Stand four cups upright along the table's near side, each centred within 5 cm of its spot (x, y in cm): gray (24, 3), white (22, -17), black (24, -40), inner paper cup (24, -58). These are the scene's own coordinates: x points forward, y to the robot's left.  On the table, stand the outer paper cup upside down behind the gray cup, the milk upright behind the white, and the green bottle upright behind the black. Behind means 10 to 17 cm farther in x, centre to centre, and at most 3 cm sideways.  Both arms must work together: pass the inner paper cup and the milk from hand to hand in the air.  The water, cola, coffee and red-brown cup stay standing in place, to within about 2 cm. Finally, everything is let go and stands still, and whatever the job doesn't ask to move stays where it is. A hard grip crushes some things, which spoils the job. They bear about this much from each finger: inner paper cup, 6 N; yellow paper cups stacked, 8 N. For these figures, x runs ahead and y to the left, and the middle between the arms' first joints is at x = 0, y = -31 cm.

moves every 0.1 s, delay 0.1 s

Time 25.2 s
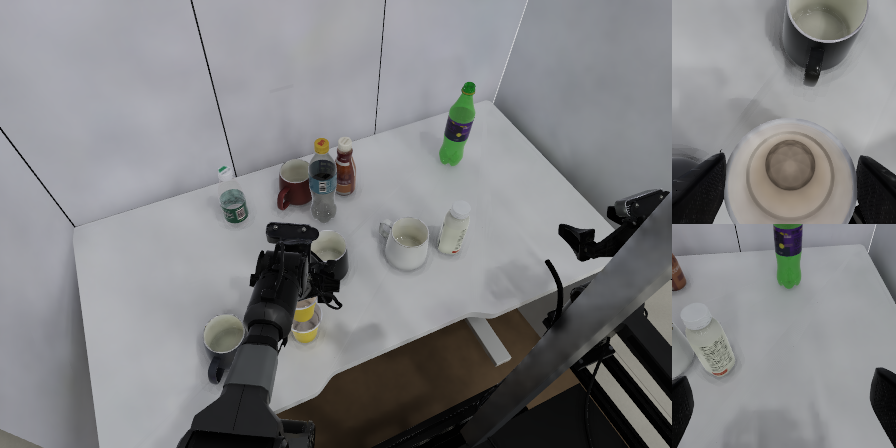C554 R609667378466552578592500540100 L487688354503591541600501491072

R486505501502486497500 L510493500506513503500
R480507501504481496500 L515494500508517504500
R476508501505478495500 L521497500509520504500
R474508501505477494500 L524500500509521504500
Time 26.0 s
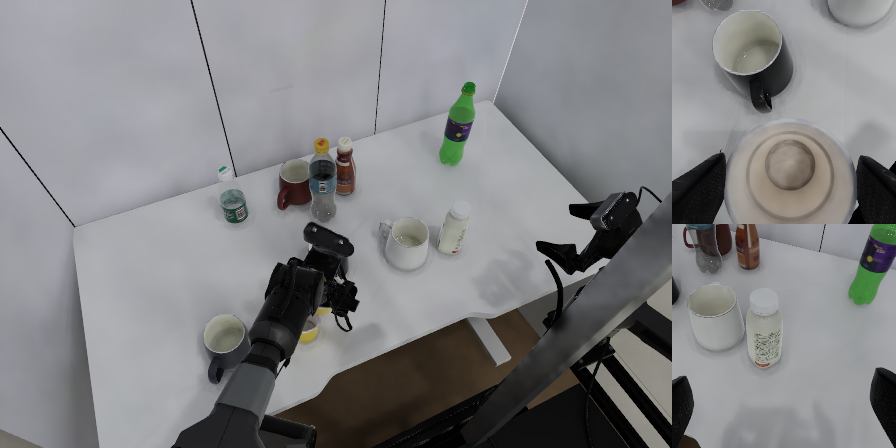C554 R595673377440552561565488575098 L500686353515585551586514451072

R467511497506478493494 L530503501510521504500
R465511496506477493500 L531503501510521503500
R463511495506477493495 L531503501510521504500
R462511493506478493500 L531504502510522504500
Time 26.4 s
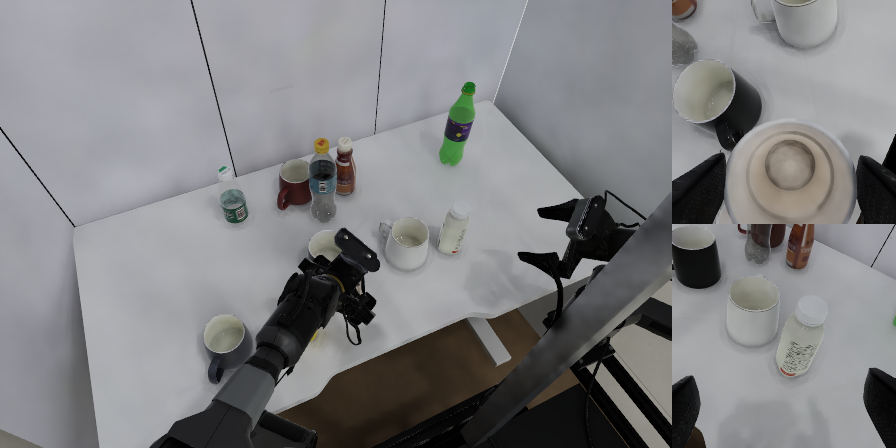C554 R584677374430555546542479589091 L510685353526580555571522434072

R462511492508479493500 L533506501509522505500
R460511491509479493500 L534507501509522505500
R459512490509479493494 L535507500509521504500
R458511488509478494494 L535507500509521504500
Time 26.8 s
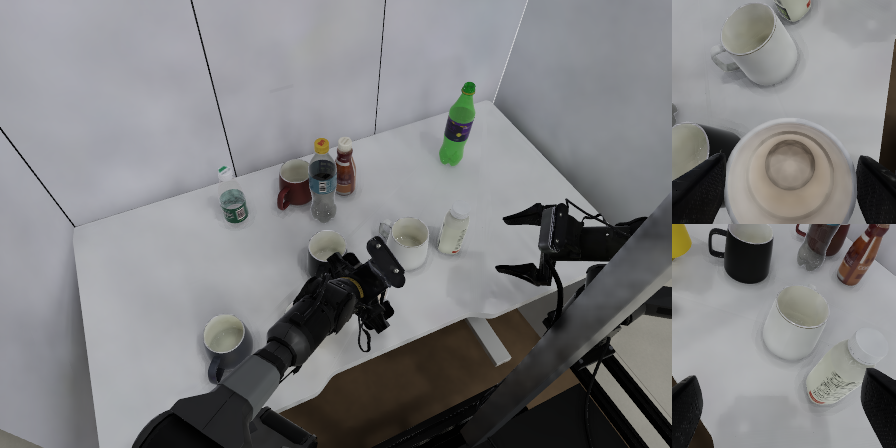C554 R572682370425558532518471594087 L522686353536576555551533421072

R471507491507485496500 L524506500506514503500
R471507490506485496500 L525506500506513503500
R467509487505484495500 L528506500507514503500
R471506489505486497500 L524505501507513503500
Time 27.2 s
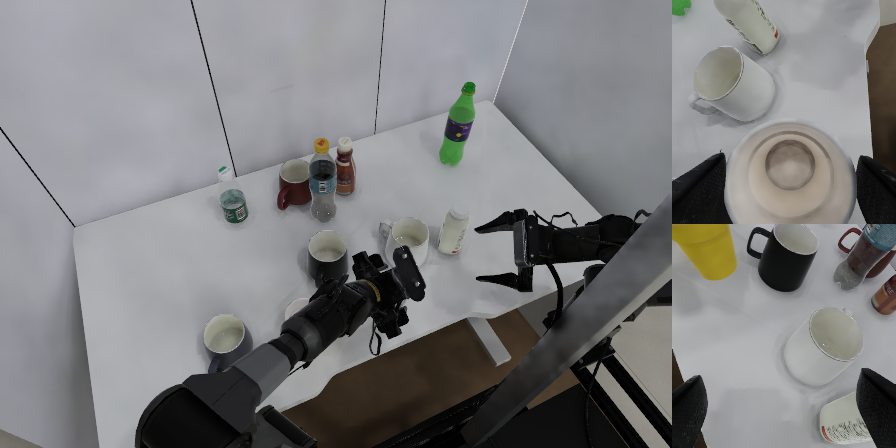C554 R563687366425563522497464593084 L531687352543574552536539415072

R468503488506486498494 L514503503505508502500
R467502487506487498494 L506500504503503501500
R466503487506487497500 L503500504
R477499492504491499500 L502501503
